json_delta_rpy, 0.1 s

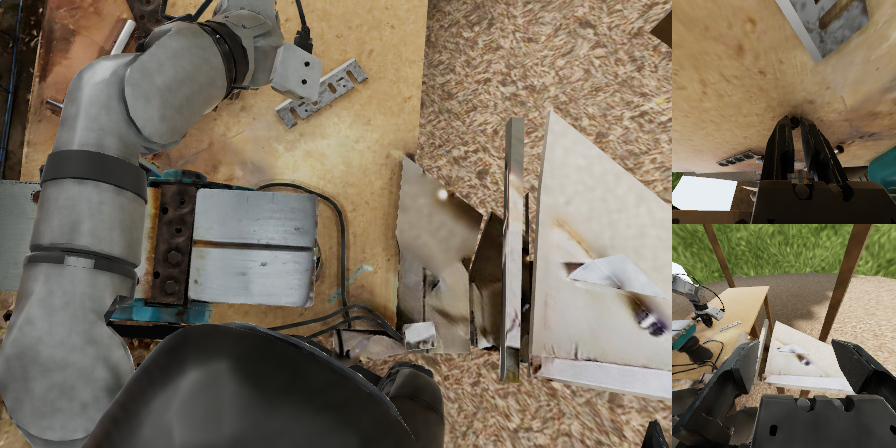R 167 -275 231, 88 40 -26, 40 -91 -4, 80. L 301 247 13, -10 23 -97, -95 -32 3, 11. Camera 108 10 761, 14 7 -99, 45 -89 0

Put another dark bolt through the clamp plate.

{"left": {"position": {"x": 0.4, "y": -0.6, "z": 9.9}, "rotation": {"roll": -1.3, "pitch": 0.0, "yaw": -0.2}, "grip": 0.00}}
